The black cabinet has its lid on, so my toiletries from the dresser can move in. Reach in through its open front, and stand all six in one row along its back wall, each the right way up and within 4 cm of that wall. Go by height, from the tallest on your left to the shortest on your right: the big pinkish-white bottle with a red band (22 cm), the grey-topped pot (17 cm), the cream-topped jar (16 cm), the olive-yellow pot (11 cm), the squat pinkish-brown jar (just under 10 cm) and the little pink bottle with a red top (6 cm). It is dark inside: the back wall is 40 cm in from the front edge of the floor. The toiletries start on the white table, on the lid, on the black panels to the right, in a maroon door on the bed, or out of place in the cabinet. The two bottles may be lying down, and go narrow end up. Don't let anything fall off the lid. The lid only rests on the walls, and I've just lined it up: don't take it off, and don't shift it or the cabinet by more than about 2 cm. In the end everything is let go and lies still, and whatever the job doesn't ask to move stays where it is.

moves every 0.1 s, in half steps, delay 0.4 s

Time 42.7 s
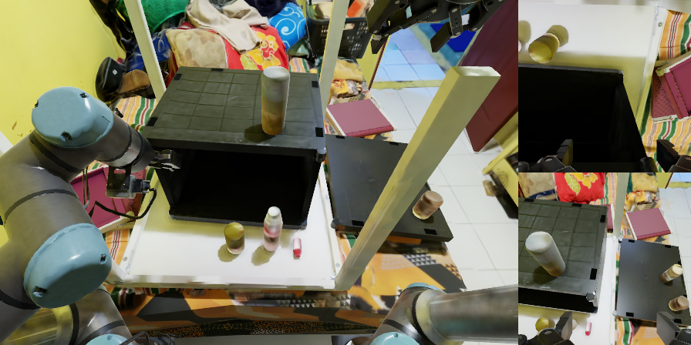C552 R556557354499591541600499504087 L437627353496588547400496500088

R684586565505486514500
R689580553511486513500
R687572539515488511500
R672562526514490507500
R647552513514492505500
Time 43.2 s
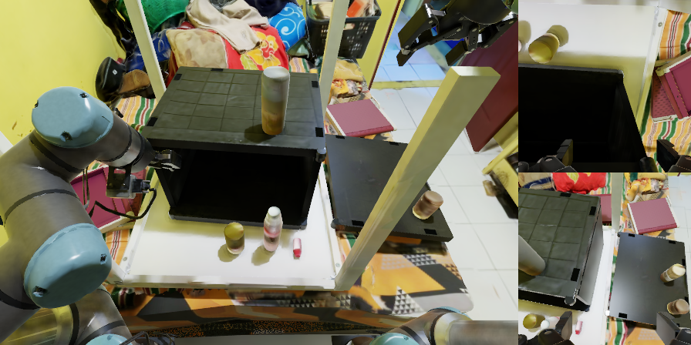C552 R575570365492593536599505510087 L437627353496588547400496500088

R611538508512494503500
R574524502508496502500
R542514502
R522508501
R510504501
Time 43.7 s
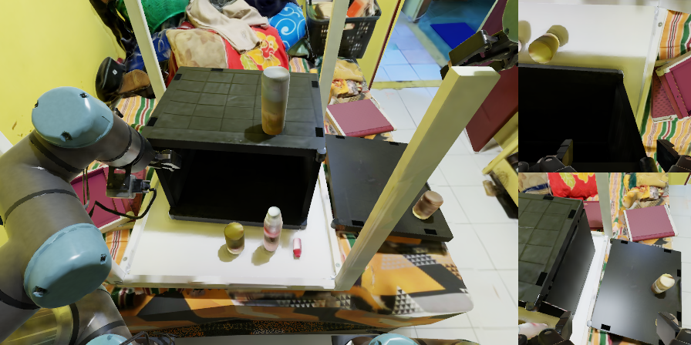C552 R602580371485590541598509516087 L437627353496588547400496500088

R506504500
R502502500
hold
hold
hold
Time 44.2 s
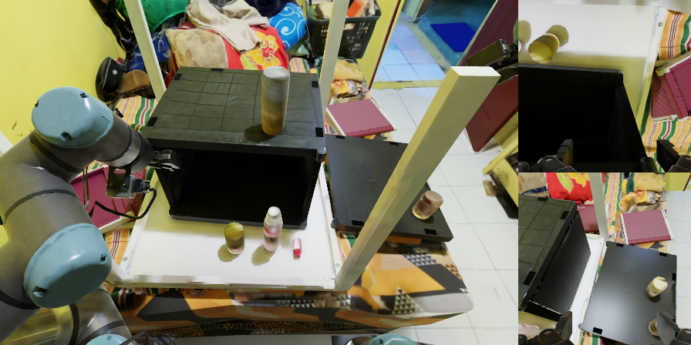C552 R609582371484589543598509518087 L437627353496588547400496500088

R507516520500498500500
R530564566500490502500
R565636626498482502500
R609724680500472504500
R597700655500476504500
R577654612500482502500
R603706616502476504500
R637776620506470506500
R620744599506474506500
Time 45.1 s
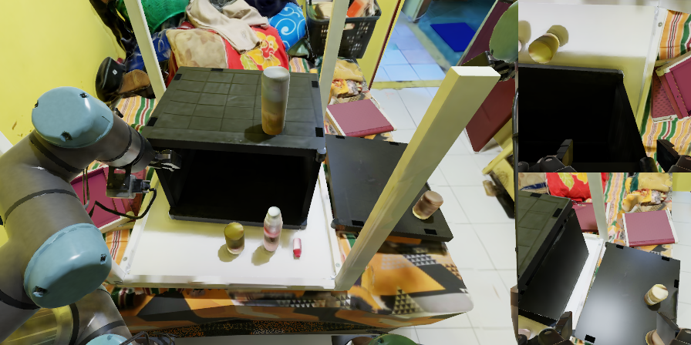C552 R615596384481589542597510524087 L437627353496588547400496500088

R592690569504480504500
R607726556506478506500
R621762541510476505500
R602724530508480506500
R601730514510482505500
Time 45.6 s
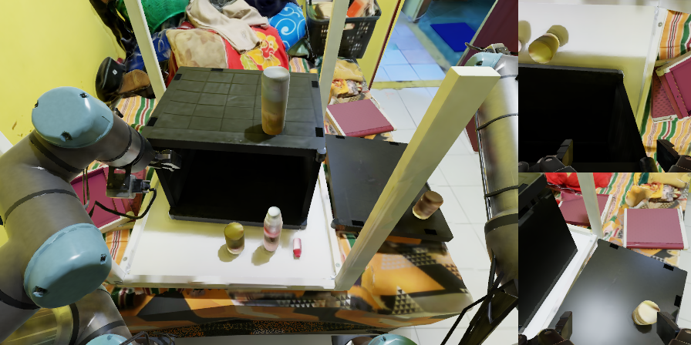C552 R632629403473588540592511537087 L437627353496588547400496500088

R578686501508486506500
R554632497506490504500
R534584496504494502500
R518546497
R508524500
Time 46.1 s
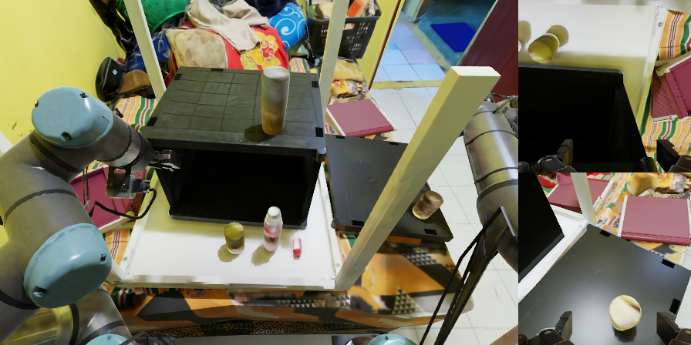C552 R647662409467585541588512547087 L437627353496588547400496500088

R504512500
R502506500
R502504500
hold
hold
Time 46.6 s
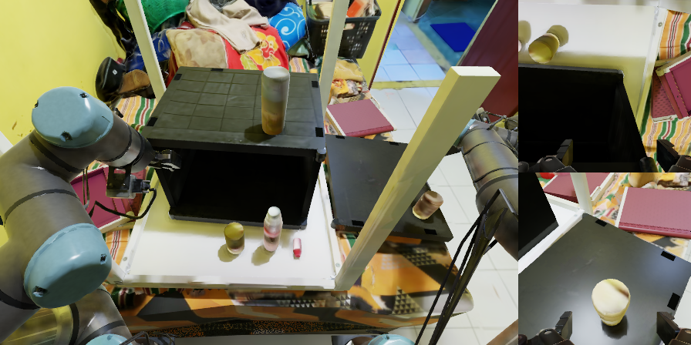C552 R652675409464584541586512550087 L437627353496588547400496500088

hold
hold
hold
hold
hold
R494510504
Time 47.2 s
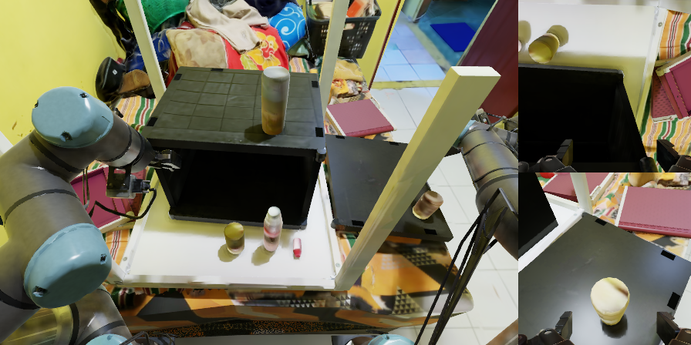C552 R653676409464584541586512550087 L437627353496588547400496500088

R491520511
R487530515
R487528513
R485532513
R485534515
R483538515
R485534515
R483536515
R483536517
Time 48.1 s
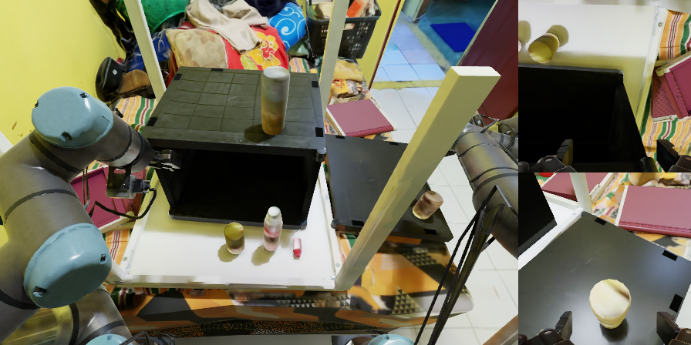C552 R651679411464584542586512550087 L437627353496588547400496500088

R483538517
R481540519
R481542519
R483538517
R485536517
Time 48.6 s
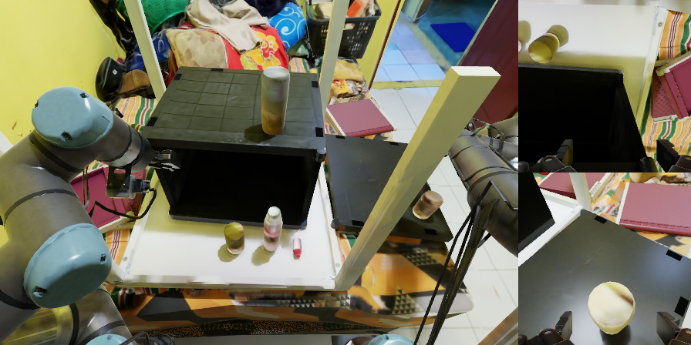C552 R649684413464584542586512550087 L437627353496588547400496500088

R485534515
R489528513
R489526511
R489524511
R492518506500500500460
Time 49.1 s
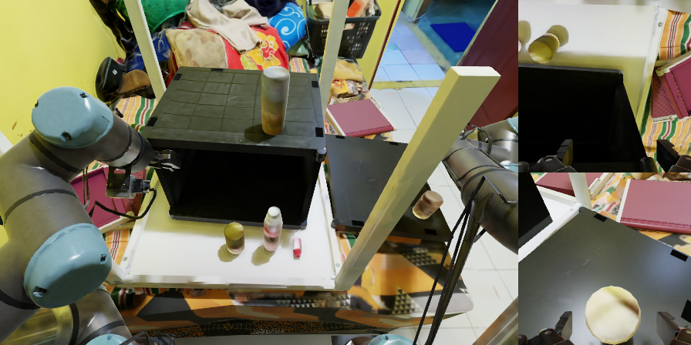C552 R647690416464584542586512550087 L437627353496588547400496500088

R494512504500500500460
R496508502500500500460
R498504500
R498504500500500500460
R498502500498500500460
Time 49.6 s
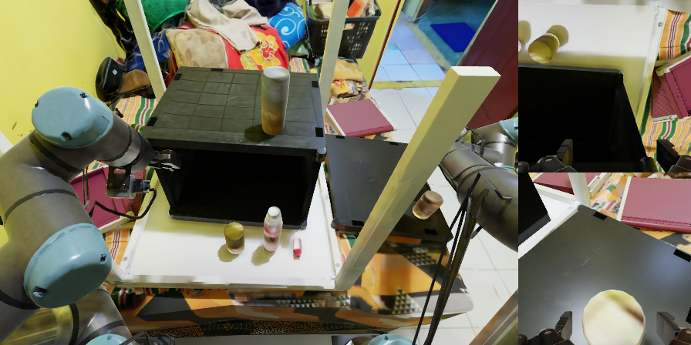C552 R645693418464584542586512550087 L437627353496588547400496500088

R498502500498500500460
R498502500498500500460
hold
hold
hold
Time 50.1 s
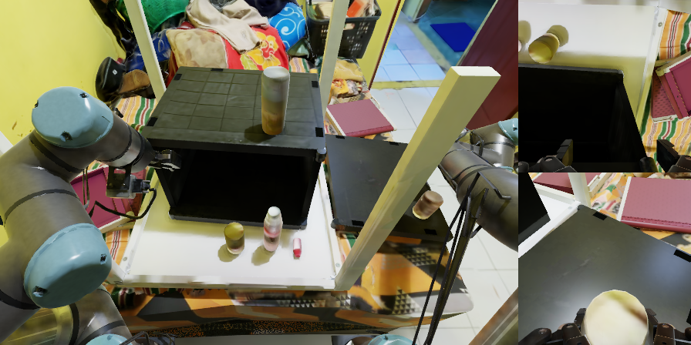C552 R645694418464584542586511550061 L437627353496588547400496500088

hold
R502490498
R504478496
R508462494
R512446491
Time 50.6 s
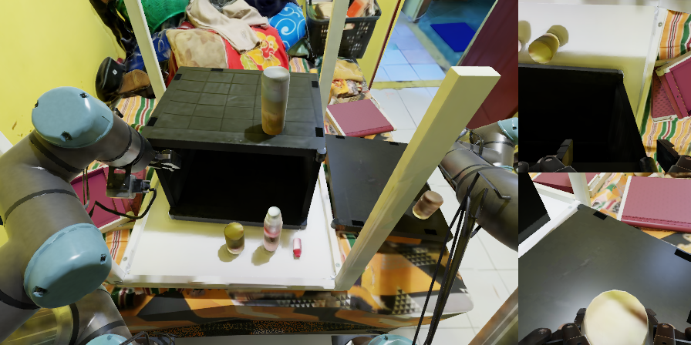C552 R645694418464584541586512550061 L437627353496588547400496500088

R512450493
R510462495
R506474498
R504484500
R502488500
R502490500
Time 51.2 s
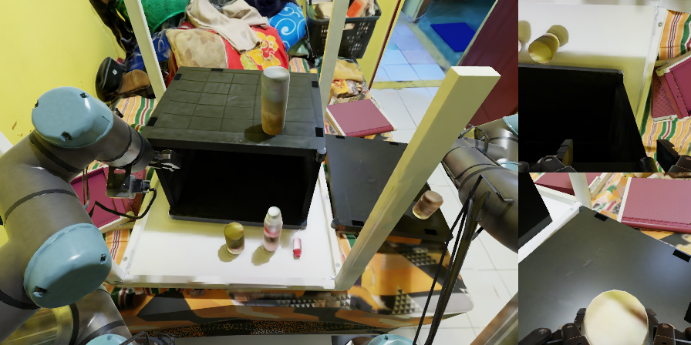C552 R646690417464584540586512550061 L437627353496588547400496500088

R502492500
R500494500
R500496500
R500496500
hold
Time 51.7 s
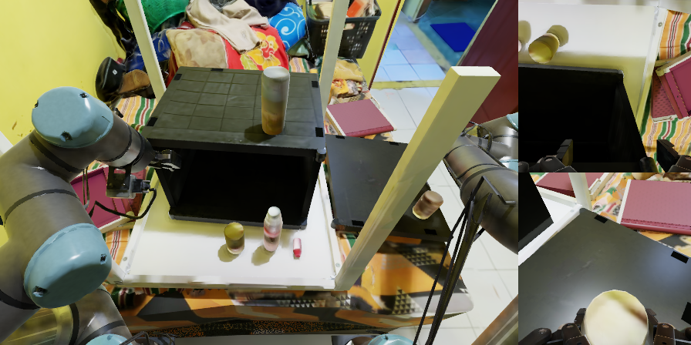C552 R646688417464584541586512550061 L437627353496588547400496500088

hold
hold
hold
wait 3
R494482502
R475430510502500502490
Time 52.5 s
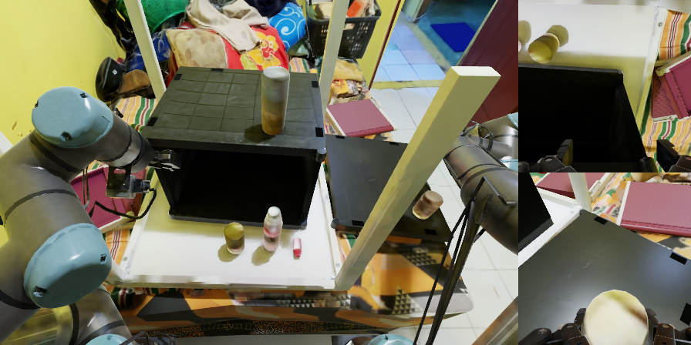C552 R646687417464584541586512550061 L437627353496588547400496500088

R443352513504498502490
R401258512508498504490
R410286507506498502490
R377222487508496504490
R405288484506498504490
R369224454508496504490
R397286458506498504490
R361222418508496506490
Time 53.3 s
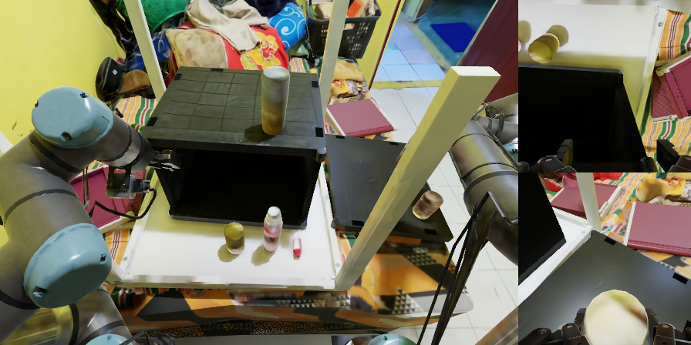C552 R638665418463583543585511551061 L437627353496588547400496500088

R392284430506498504490
R359230384508496506490
R390294404506498504490
R365254356508496506490
R397316384506498506490
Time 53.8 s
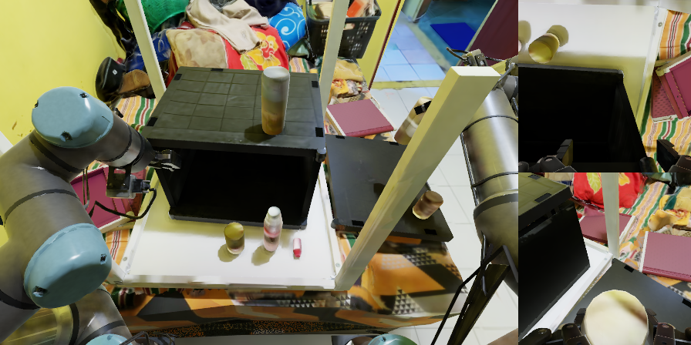C552 R620628412461580545584511553061 L437627353496588547400496500088

R383290343506496508490
R413344377504498506490
R405334347506496506490
R411346341506496506490
R424370358504496506490
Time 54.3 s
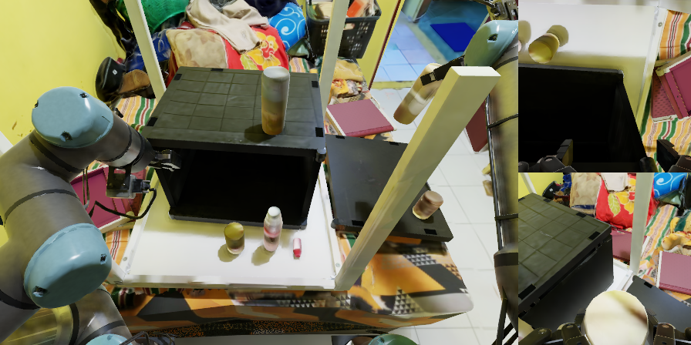C552 R602594396458577548583511555061 L437627353496588547400496500088

R444406395
R466444434
R482470465
R491486482
R496492492
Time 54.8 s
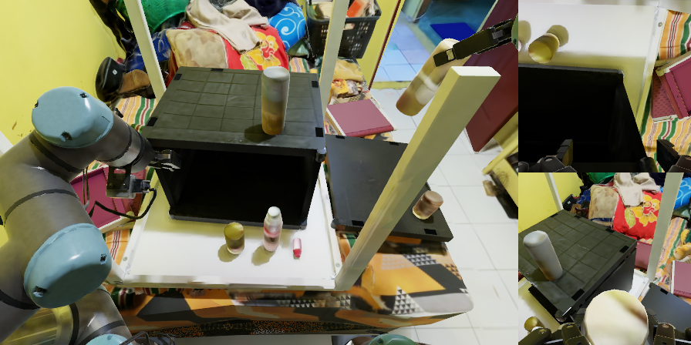C552 R589570374455575549582512557061 L437627353496588547400496500088

R496496496
R498498498
hold
hold
hold
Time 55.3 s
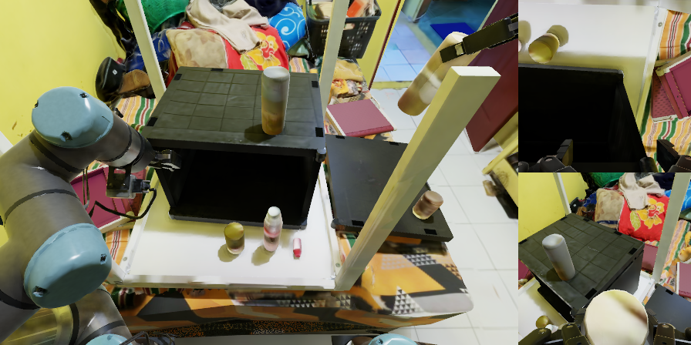C552 R586565368454574549581512557061 L437627353496588547400496500088

hold
R490498505
R463498518498498498490
R422498537496492498490
R371496558494488496490
R318496571492484496490
R266496576490480497490
R305496557492484496490
R274494547492482496490
R249492533494482496490
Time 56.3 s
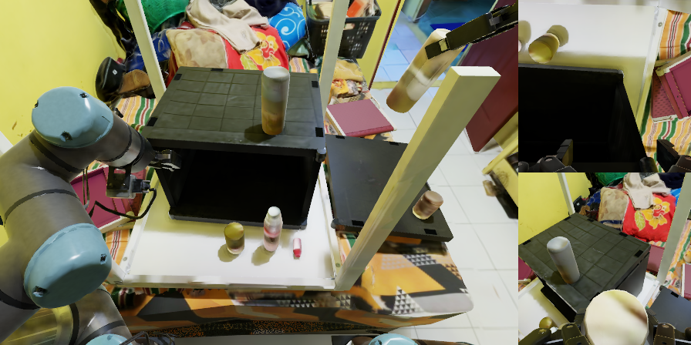C552 R577564371453575547580513559061 L437627353496588547400496500088

R295494522496486498490
R270492507496484498490
R259492492496484500490
R252490476498484500490
R268490467498486500490
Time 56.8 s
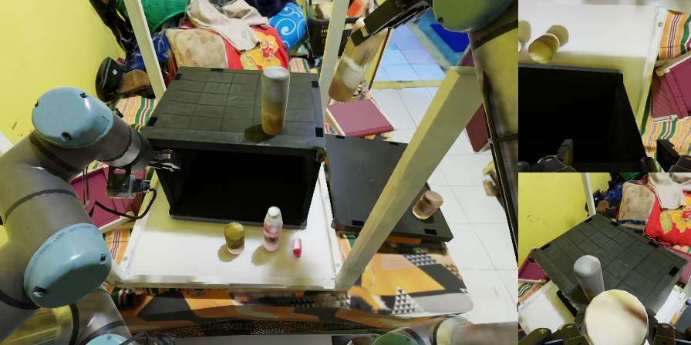C552 R545563380451578539574514566061 L437627353496588547400496500088

R316492469498490502490
R376494475500494502490
R427496486
R461498492
R482498497
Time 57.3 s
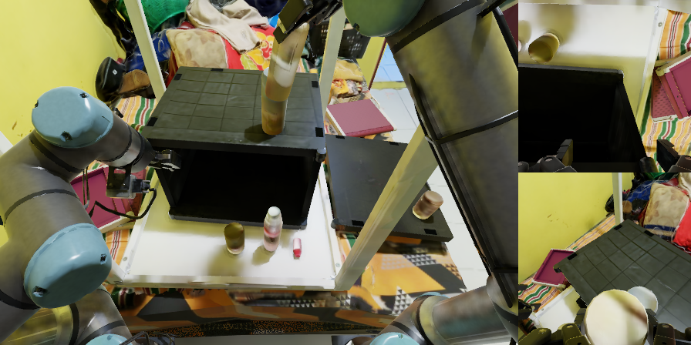C552 R509562379448579533568515571061 L437627353496588547400496500088

R492500500
R496500502
hold
hold
R473542550500500494490
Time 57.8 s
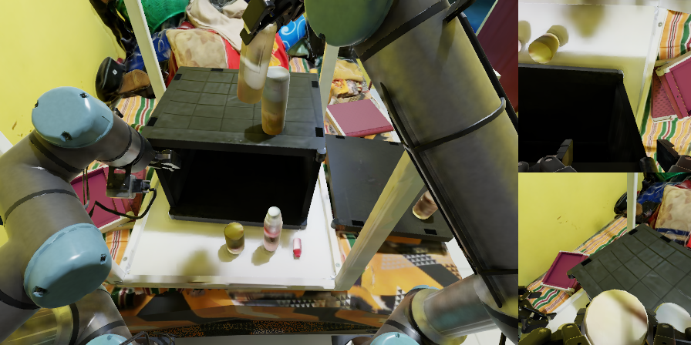C552 R498562376447578532567516573061 L437627353496588547400496500088

R427644653503500484490
R429640648503500484490
R403734722505498476490
R426694675503498480490
R447650629501498484490
R457648617501500486490
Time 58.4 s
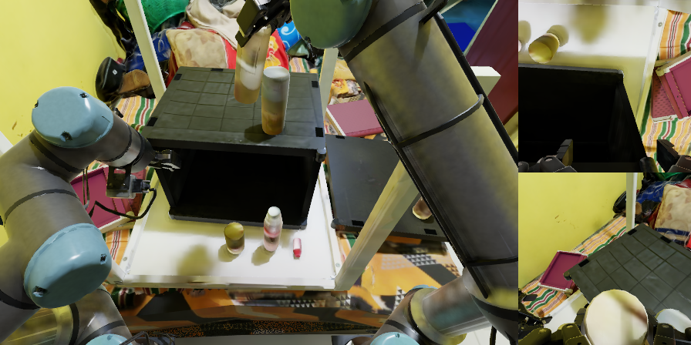C552 R494567382448579532567514573061 L437627353496588547400496500088

R473604580501500490490
R481576557502500492490
R490546535
R495526518
R499514510
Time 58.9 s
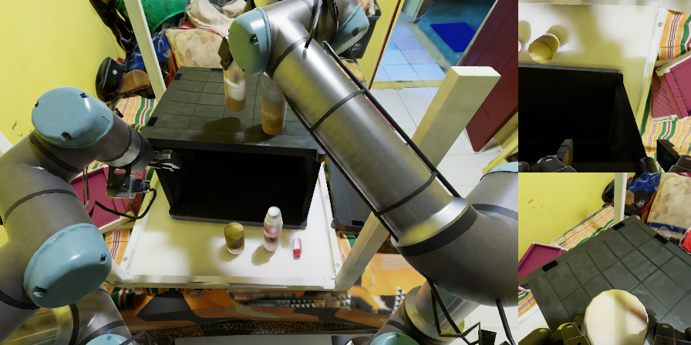C552 R483593406456583533568507573061 L437627353496588547400496500088

R500508506
R502506504
R502504502
R502504502
R502504502
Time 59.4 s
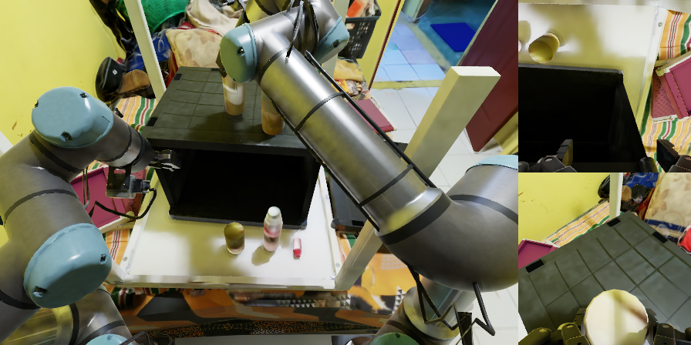C552 R481600411458584533568505573061 L437627353496588547400496500088

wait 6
R498502500
R498504500
R498506500
R500506500
R500508500
R500506500
R500506500
R500506500
R500504498
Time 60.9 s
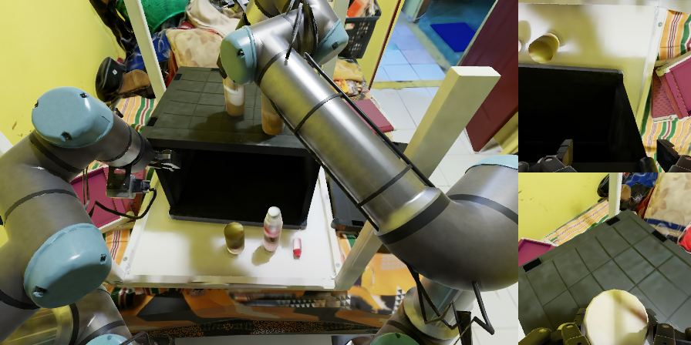C552 R482601412458584533568505573061 L437627353496588547400496500088

R500504498
R500504498
hold
R500504498
R500504498
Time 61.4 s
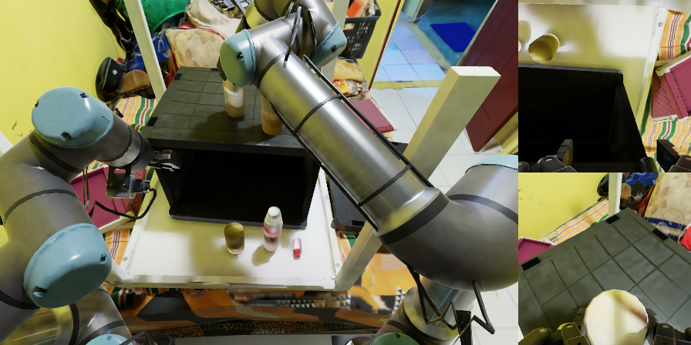C552 R482603412458585533568505573061 L437627353496588547400496500088

R500504496
R500504496
R500500500
hold
hold
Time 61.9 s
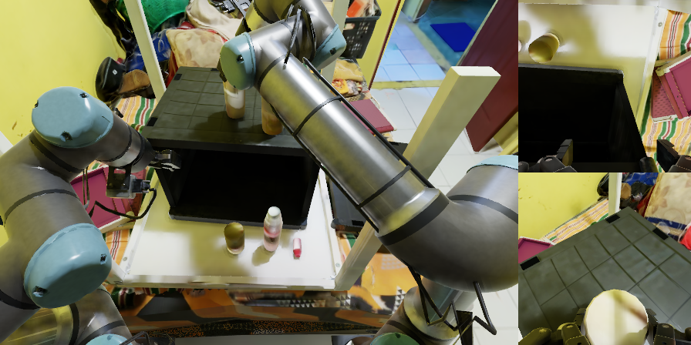C552 R482603412458585533568505573061 L437627353496588547400496500088

hold
R500500500500500500514
R500500500500500500512
R500500500500500500512
R500500500500500500512
R500500500500500500509
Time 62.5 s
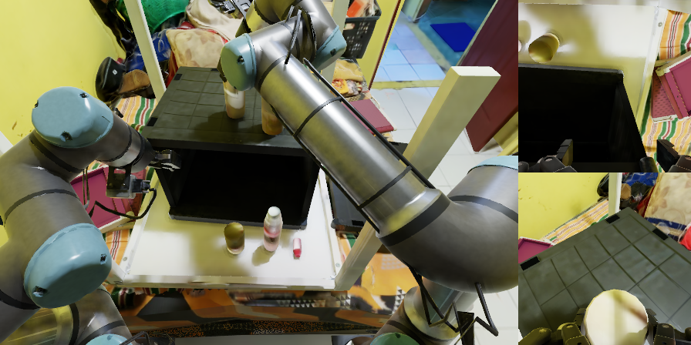C552 R482604412458584534568505573061 L437627353496588547400496500088

hold
hold
hold
R504494496
R513478489498506498500
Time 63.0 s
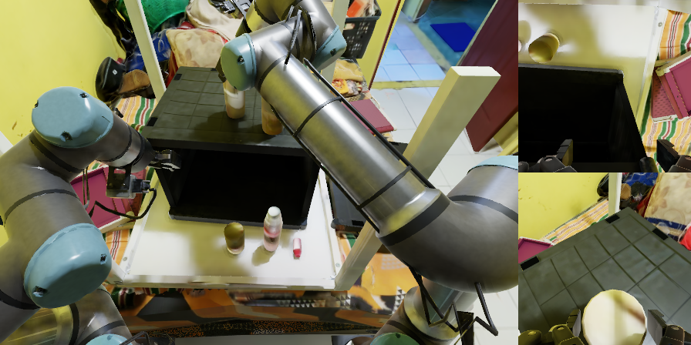C552 R482604412458584534568505573073 L437627353496588547400496500088

R529454478496514498500
R550422463494522496500
R573392446492532494500
R598366428492540492500
R623346409490548493500
R646332389492554492500
R619366407494542494500
R636364394494544494500
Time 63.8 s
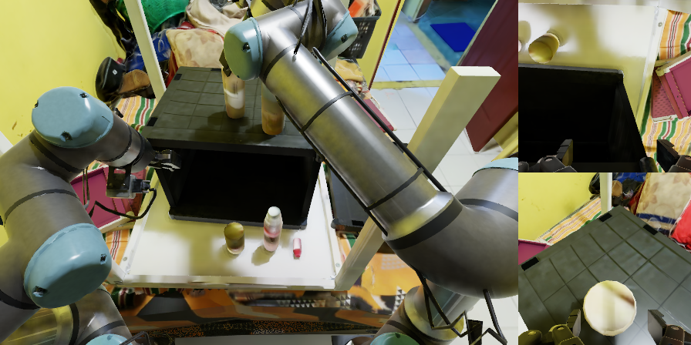C552 R487596409463586535574505567073 L437627353496588547400496500088

R653362381496548492500
R678356361496552492500
R646386387498542494500
R657388377500544494500
R665394372502544494500
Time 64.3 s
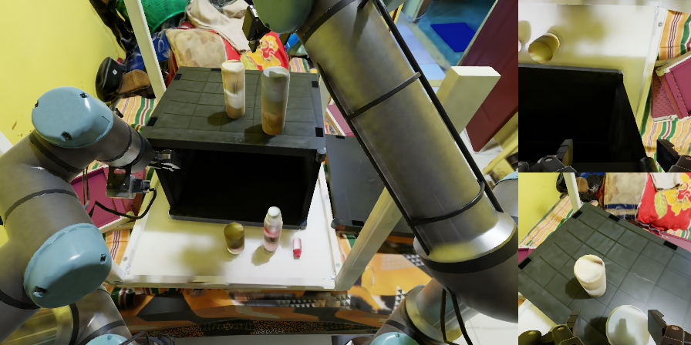C552 R506574395475589538588504547073 L437627353496588547400496500088

R678398363502546494500
R680404361504544494500
R669418370504540496500
R644434389504534496500
R609454417504524498500
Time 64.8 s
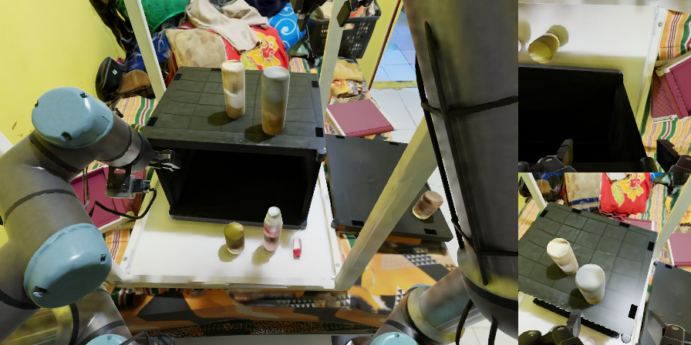C552 R530556377488590541597501525073 L437627353496588547400496500088

R571470446502516498500
R542484467502510500500
R521490483
R511494489
R506496494
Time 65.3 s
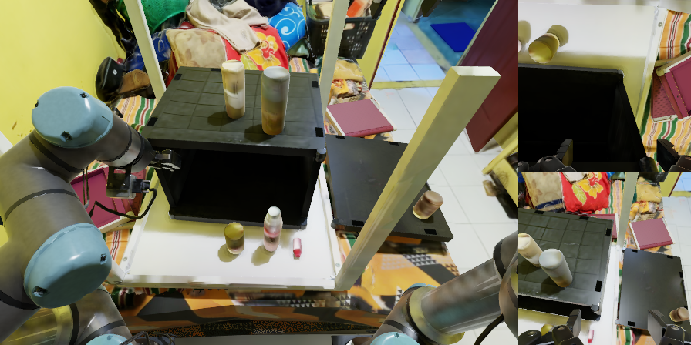C552 R551545360498590544600499507073 L437627353496588547400496500088

R504498496
R502498496
hold
hold
hold
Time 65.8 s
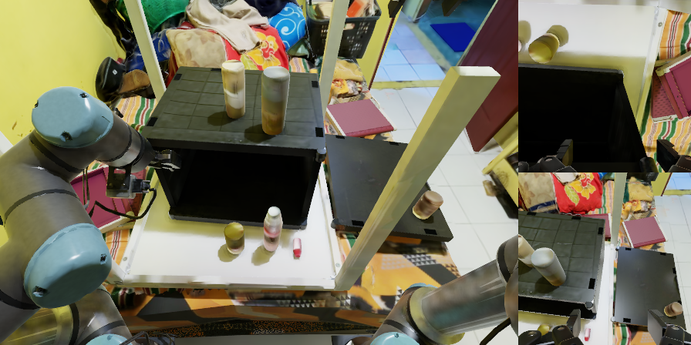C552 R556543356500590545600498503073 L437627353496588547400496500088

hold
L508508502498504504500
L530532502493518518500
L564566502486540537500
L600608496480566561500
L635644486473592586500
L663670470470618608500
L679686449467638626500
L640646454474612602500
L641644438474620612500
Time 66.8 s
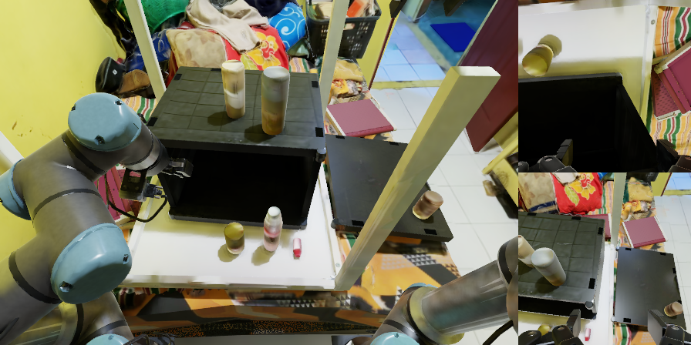C552 R557543356500589545600499502073 L444634353491589544403483515088

L640640424477626620500
L645640409478638634500
L646636397480644641500
L636620394486640641500
L618600399490626631500
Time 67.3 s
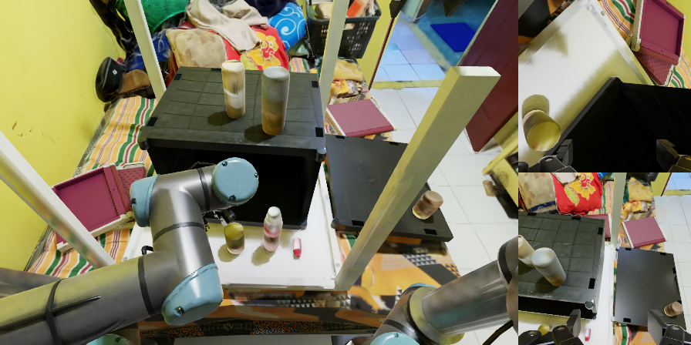C552 R557543356500589545600499502073 L468658347467584544451446568088

L597578410494606611500
L570554432499578584500
L545534455501550554500
L525520475502528532500
L513510487501514516500
